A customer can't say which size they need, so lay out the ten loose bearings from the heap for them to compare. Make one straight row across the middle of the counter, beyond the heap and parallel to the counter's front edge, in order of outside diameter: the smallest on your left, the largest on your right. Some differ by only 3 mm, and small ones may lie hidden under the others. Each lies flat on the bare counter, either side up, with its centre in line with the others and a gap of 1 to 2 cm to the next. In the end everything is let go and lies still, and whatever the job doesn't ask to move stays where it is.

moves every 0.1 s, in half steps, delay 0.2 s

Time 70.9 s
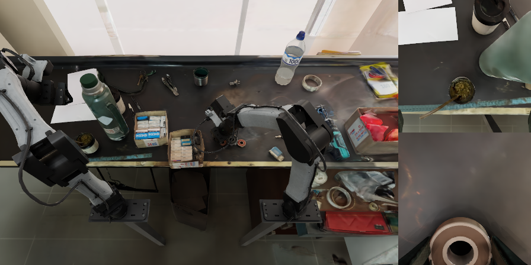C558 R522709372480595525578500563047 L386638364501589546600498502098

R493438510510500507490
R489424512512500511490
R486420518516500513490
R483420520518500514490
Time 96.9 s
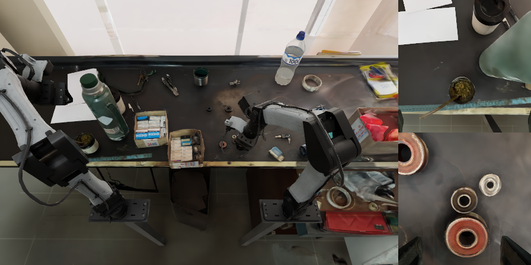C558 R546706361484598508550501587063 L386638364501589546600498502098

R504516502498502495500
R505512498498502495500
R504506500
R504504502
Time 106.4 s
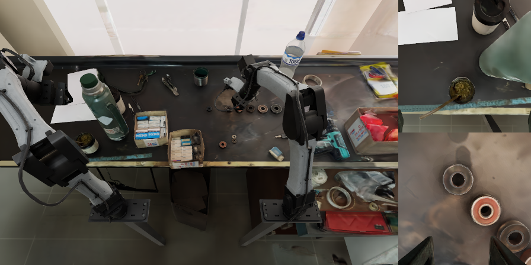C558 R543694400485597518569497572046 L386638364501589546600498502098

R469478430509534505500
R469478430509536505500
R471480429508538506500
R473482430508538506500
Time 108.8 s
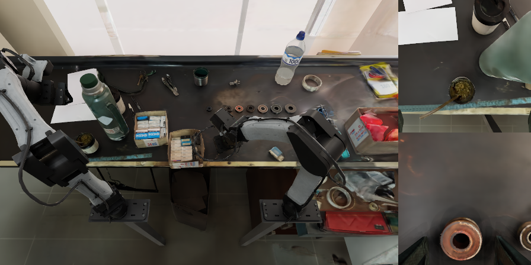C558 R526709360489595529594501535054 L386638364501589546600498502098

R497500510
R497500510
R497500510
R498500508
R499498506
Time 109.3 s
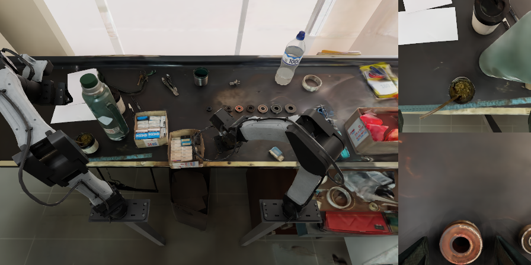C558 R526710360489595529594500535054 L386638364501589546600498502098

R497498505
hold
hold
hold
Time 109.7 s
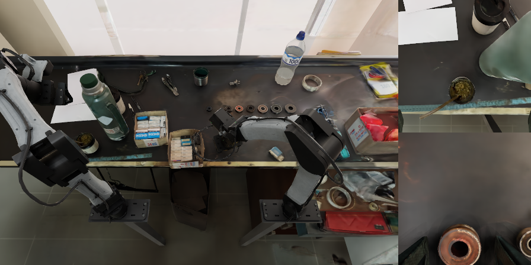C558 R526710361490595530594500534054 L386638364501589546600498502098

hold
R500500500500500500470
R498500499500500500470
R501500498500500500485
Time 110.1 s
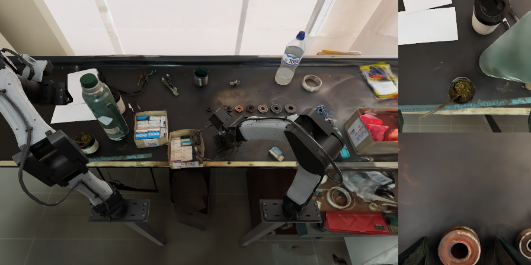C558 R526709361490595530594499533046 L386638364501589546600498502098

R501500498500500500494
R501500498500500500494
R501500498500500500493
R498490499
R497482501501500503504
R495466504506500505500
R491450509509500509490
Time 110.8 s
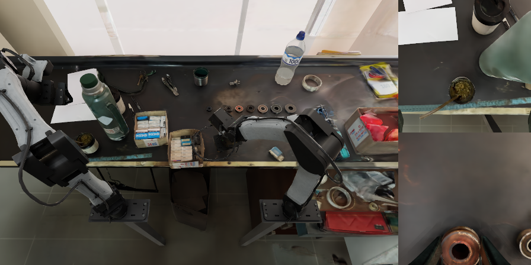C558 R526709361490595530594499533031 L386638364501589546600498502098

R490440511510500512490
R486434513511500513504
R487446511510500512500
R491460509507500508500
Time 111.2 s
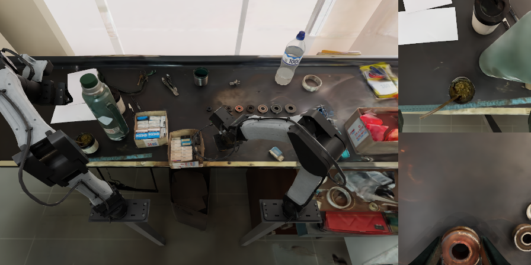C558 R526707361489594531594500533031 L386638364501589546600498502098

R495470506505500507490
R495472506505500507490
R493472505505500507504
R495472506505500507500
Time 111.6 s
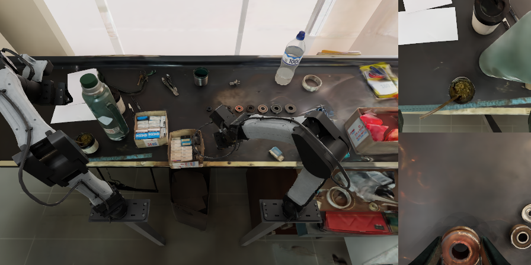C558 R525704362488594533594500533031 L386638364501589546600498502098

R495476506504500505500
R496484503503500504490
R497494501
R500498500500500500504
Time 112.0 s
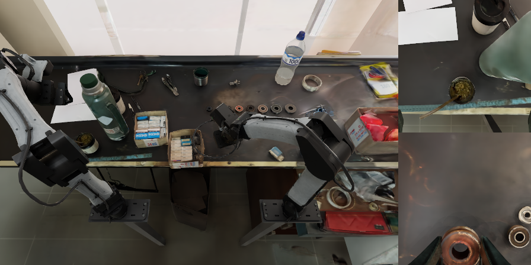C558 R524701363486593535594502533031 L386638364501589546600498502098

hold
R501502498500500500490
hold
R500500500500500500504
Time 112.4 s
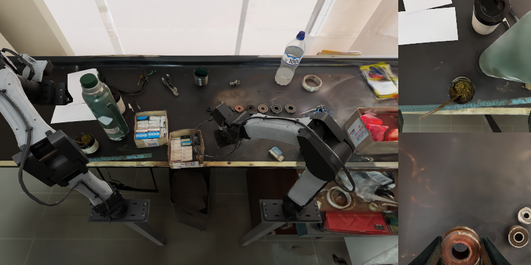C558 R524701363486593535594502533031 L386638364501589546600498502098

R500500522500492500500
R500498543498486499490
R498498569497474496490
R500510579495462493504
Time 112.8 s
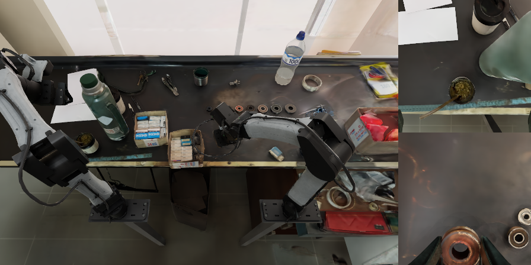C558 R524700364484592536594503534031 L386638364501589546600498502098

R502522557494462490500
R500522556493456492490
R496520561491450491490
R496520552494458495490
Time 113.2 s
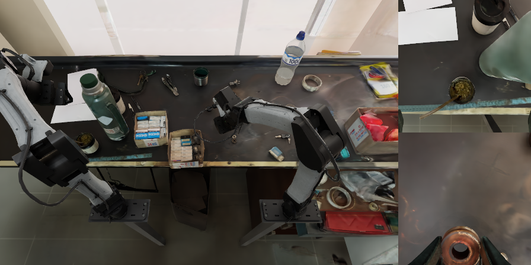C558 R525697377481592535590502544031 L386638364501589546600498502098

R495522554495456493504
R495522558493452492500
R494522551494460495490
R498526555496460495490
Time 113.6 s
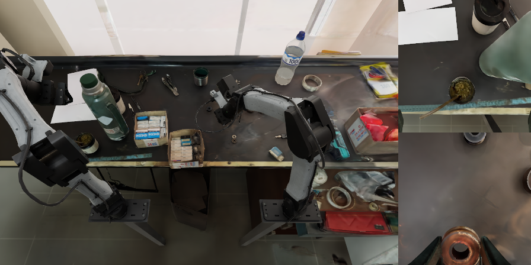C558 R524696387478593529581500559031 L386638364501589546600498502098

R497526559493458496490
R495528558493462496490
R497540555495468497504
R495548545495472497500
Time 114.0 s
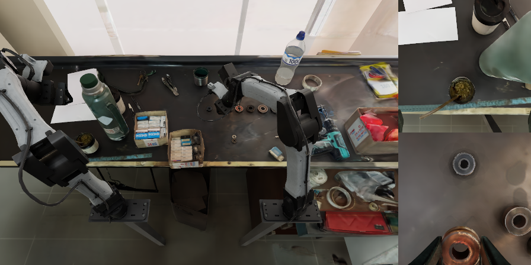C558 R524695398476594524570499572031 L386638364501589546600498502098

R495552540494478499490
R500548522492484498490
R498550512494488499490
R496552507493490501490
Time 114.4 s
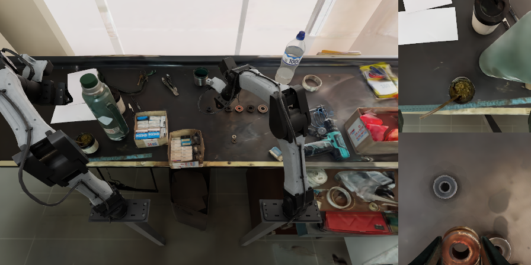C558 R524698407475594522562498579031 L386638364501589546600498502098

R497556505493492501504
R496556507493494501500
R497550505493496501490
R497548505496496500490
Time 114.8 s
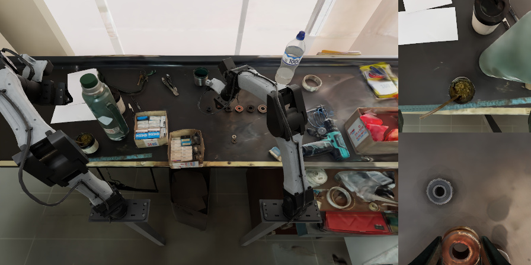C558 R524701408474594521560499580031 L386638364501589546600498502098

R497548505496496500490
R499552502494496499504
R501552498491496500500
R501548498493496501490
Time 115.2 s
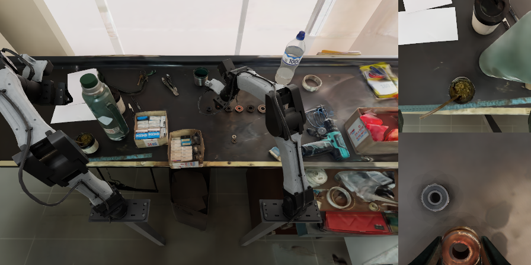C558 R523703409474594521560498580031 L386638364501589546600498502098

R501540498494496499490
R502538496494496499490
R503538495494496499490
R503538495494496499504
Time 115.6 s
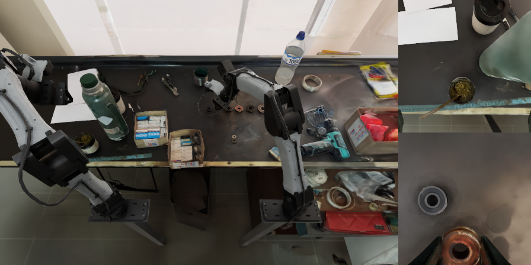C558 R523704410474594521560498580031 L386638364501589546600498502098

R503534495494496499500
R504526493494498499490
R502514496
R501504498
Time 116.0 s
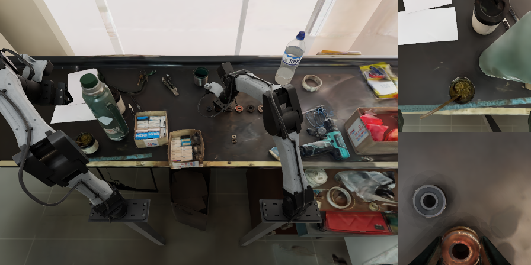C558 R523708410474595519559500581031 L386638364501589546600498502098

hold
R501502498500500500504
hold
R501502498498500499490
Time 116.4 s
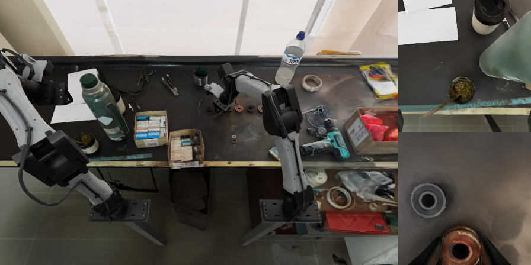C558 R523709409474595518558500581031 L386638364501589546600498502098

R502504496
hold
R503502499500500500504
hold
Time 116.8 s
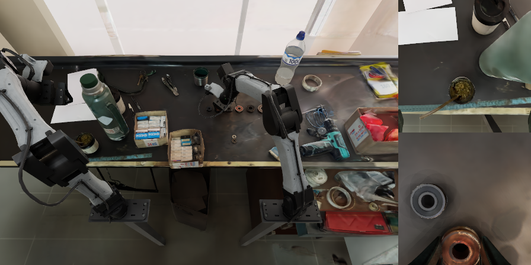C558 R523709410474595518558500581031 L386638364501589546600498502098

R502502496498500499514
R501500498500500500508
hold
hold
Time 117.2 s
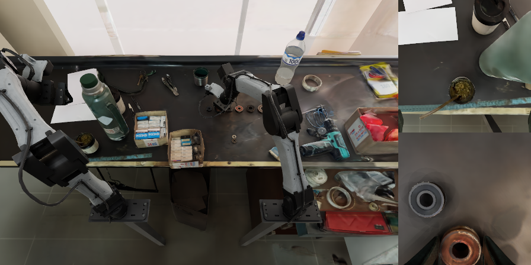C558 R523709410474595518558501581038 L386638364501589546600498502098

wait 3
R498482504504500502500
R497466505507500504500
R495438509512500506500
R494410512518500509500
R500386496518512509500
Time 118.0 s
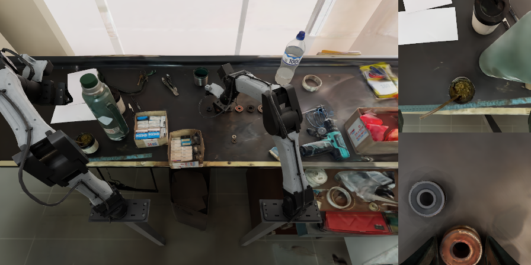C558 R523709409474595518558501581039 L386638364501589546600498502098

R507372477516526508500
R515392454512540506500
R523420442509552505500
R522450435505556503500
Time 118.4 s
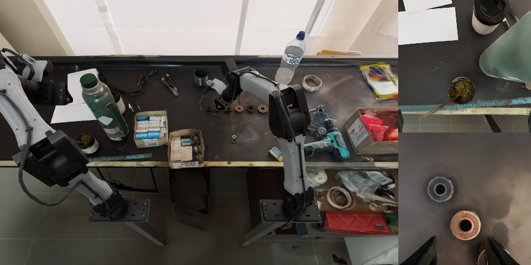C558 R525699407472593523562499578039 L386638364501589546600498502098

R522464435505560503500
R526466441508564502494
R527464444508566502494
R528462447510566503500
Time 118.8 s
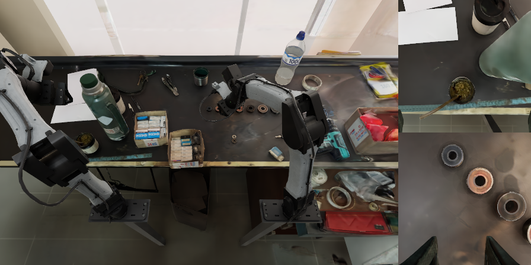C558 R528694394478593529579500561038 L386638364501589546600498502098

R528464447512566504500
R528466445512566504500
R528466449512562504500
R523468465512550504500
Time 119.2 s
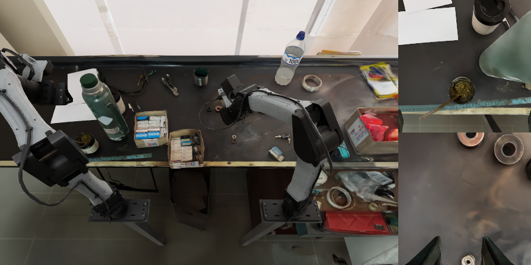C558 R532693382488594533593499537034 L386638364501589546600498502098

R522470471510542503500
R521474473511536501500
R518474473511532501500
R515472479511528501500
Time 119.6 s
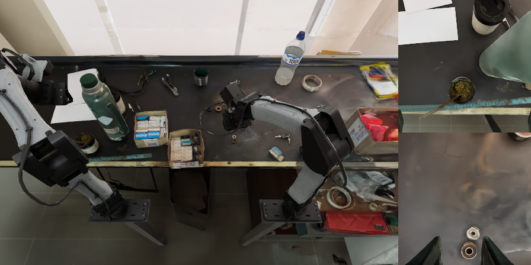C558 R535692375495593535599499517034 L386638364501589546600498502098

R515472485511524501500
R511474492511518501500
R511476492509514500500
R509476491509512500500
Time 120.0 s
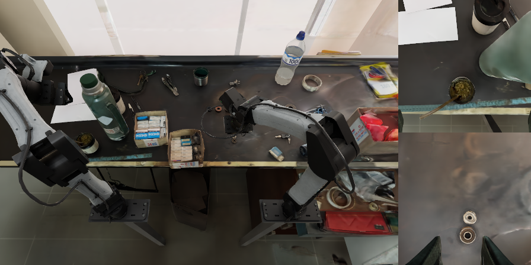C558 R536692370499593536600499506034 L386638364501589546600498502098

R509476487509510500500
R509476487509510500500
R508476493510508498500
R505478498510508498500
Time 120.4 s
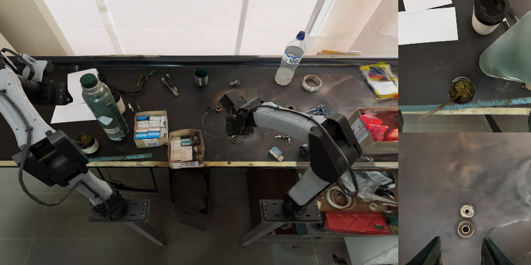C558 R537692368500593536600499503034 L386638364501589546600498502098

R504478500510506498500
R506478501509506500500
R505478503509506500500
R505476503509506500500
